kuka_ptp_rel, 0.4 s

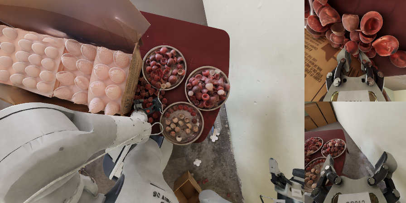R joints -80 -58 121 -130 -35 -8 79, 456 -350 297, 92 25 -29, 25 -97 -2, 126. L joints 145 74 -112 -129 -31 37 -24, 318 248 24, 28 28 -92, -67 -63 -39, 24. Camera 389 200 704, -3 -2 -100, 53 -85 0

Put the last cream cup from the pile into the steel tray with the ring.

L: PTP_REL {A1 -4.62, A2 -0.50, A3 -1.28, A4 -2.33, A5 -1.14, A6 -1.08, A7 -2.46}
L: GRIP(18.1)
